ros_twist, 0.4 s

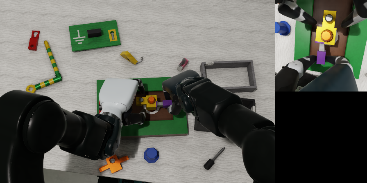R 496 -43 76, -20 14 -97, 95 28 -16, 15, tips -7 75 198, 0 109 196, -12 80 139, -35 88 135, -57 99 133. L 492 25 89, 8 -51 -85, 99 15 0, 40, tips -16 76 182, -7 168 173, 5 111 123, 28 117 119, 51 127 115. Camera 196 -3 1006, 33 5 -94, 14 -99 0

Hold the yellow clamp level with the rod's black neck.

right_twist: {linear: {x: 0.000, y: 0.001, z: 0.000}, angular: {x: 0.00, y: 0.00, z: 0.00}}
right_gripper: {position: 0.000}
right_thumb: {thumb_x: 0.000, thumb_y: 0.000, thumb_z: 0.000}
right_index: {index_x: 0.000, index_y: 0.000, index_z: 0.000}
right_middle: {middle_x: 0.000, middle_y: 0.000, middle_z: 0.000}
right_ring: {ring_x: 0.000, ring_y: 0.000, ring_z: 0.000}
right_little: {little_x: 0.000, little_y: 0.000, little_z: 0.000}
left_twist: {linear: {x: 0.000, y: 0.012, z: -0.002}, angular: {x: 0.02, y: 0.01, z: 0.01}}
left_gripper: {position: 0.046}
left_thumb: {thumb_x: 0.000, thumb_y: 0.000, thumb_z: 0.000}
left_index: {index_x: 0.000, index_y: 0.000, index_z: 0.000}
left_middle: {middle_x: 0.000, middle_y: 0.000, middle_z: 0.000}
left_ring: {ring_x: 0.000, ring_y: 0.000, ring_z: 0.000}
left_little: {little_x: 0.000, little_y: 0.000, little_z: 0.000}
